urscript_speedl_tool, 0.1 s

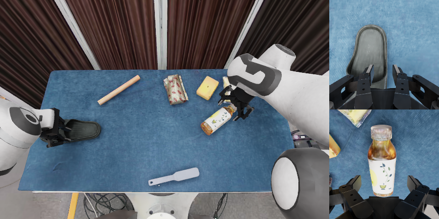R 265 784 327, -30 93 -23, 60 0 -80, 82. L -411 787 225, 26 97 5, 13 2 -99, 35. Camera 883, -1 92 39, 100 1 0

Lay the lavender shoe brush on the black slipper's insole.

speedl(in_tool([-0.002, 0.007, 0.004, 0.00, 0.00, 0.00]), a=5) # right
rq_move(9) # right
speedl(in_tool([0.159, 0.074, -0.038, -0.02, -0.08, -0.04]), a=5) # left
rq_move(46) # left
